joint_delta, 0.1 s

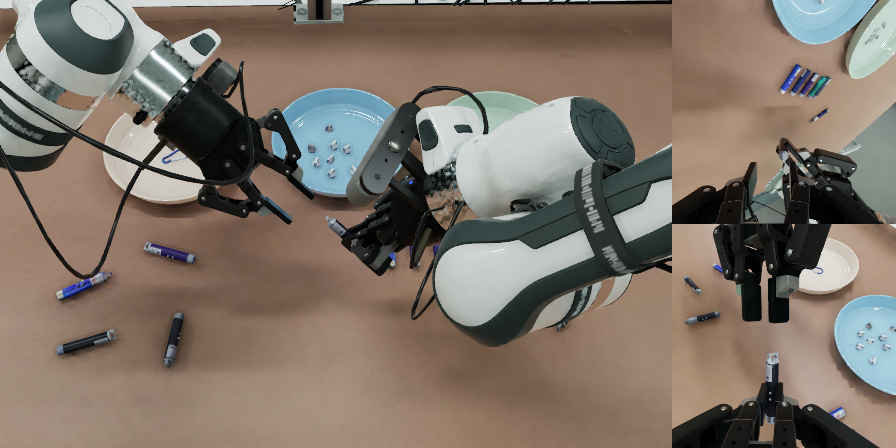R joints 10 29 37 -129 16 186 -42, 459 -38 120, 25 53 -81, 90 -44 -2, 12. L joints -13 37 -20 -99 -53 122 -18, 485 34 157, -35 -72 -60, 52 -68 52, 36. Camera -8 -2 854, 55 -1 -83, -1 -100 1

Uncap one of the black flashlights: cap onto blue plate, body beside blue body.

R506515498508491518490488 L488521497520501513500501
